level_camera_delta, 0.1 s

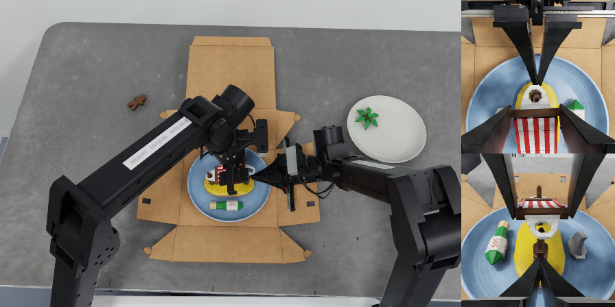R 61 795 335, -94 35 0, 0 0 100, 0. L 29 748 337, 36 93 0, 0 1 -100, 43. Camera 848, 0 89 45, 100 0 0

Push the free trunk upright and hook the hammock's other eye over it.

R499499501500500500500 L500500500500500500457
